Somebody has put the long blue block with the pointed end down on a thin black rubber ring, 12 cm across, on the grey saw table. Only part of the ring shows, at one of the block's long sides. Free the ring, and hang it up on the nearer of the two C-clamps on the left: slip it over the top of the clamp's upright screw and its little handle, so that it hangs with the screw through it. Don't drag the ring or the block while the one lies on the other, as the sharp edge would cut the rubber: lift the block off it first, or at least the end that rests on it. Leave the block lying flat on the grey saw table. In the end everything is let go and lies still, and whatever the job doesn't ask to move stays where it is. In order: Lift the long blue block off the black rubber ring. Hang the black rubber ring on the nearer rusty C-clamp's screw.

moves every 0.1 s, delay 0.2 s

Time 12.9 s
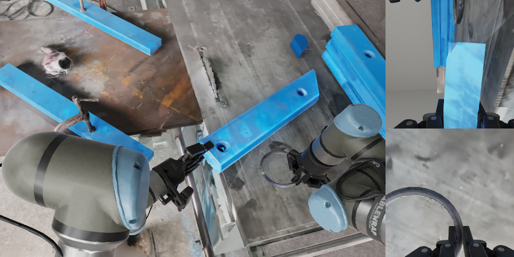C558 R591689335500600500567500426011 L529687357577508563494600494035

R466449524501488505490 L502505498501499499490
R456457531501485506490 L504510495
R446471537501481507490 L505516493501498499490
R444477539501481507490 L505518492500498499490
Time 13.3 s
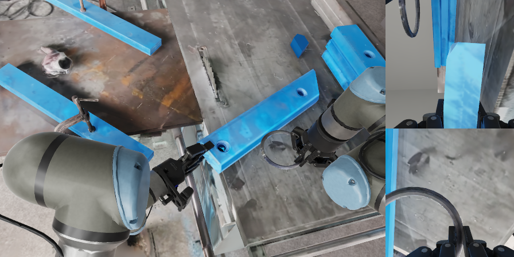C558 R580667343495600500576504435011 L530688357577507564495600496035

R443482540500480508490 L506519492501498499490
R442481540501480508490 L506519492501498499490
R442481539501480508490 L505517494
R442481537501480508490 L504514495
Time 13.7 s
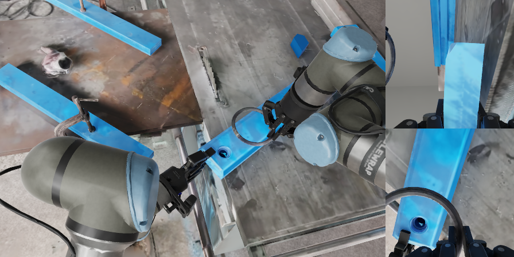C558 R560659357485599498589512455011 L531693354575505566496600498035

R441482535500480508490 L503511496499499500490
R439483533501480508490 L503510495
R436485530501480508490 L502508497500499499518
R436486527501480508490 L501505498500500500518
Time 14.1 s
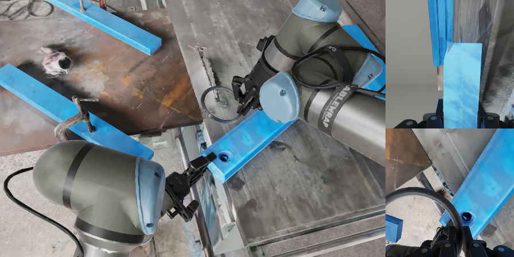C558 R541654368477597495595521476011 L532696353574504567497600498035

R434487523501479508490 L501503499500500500518
R433488520501479508490 L500503499499500501513
R432489516501479508490 L494502494
R431490514501480508490 L488502489
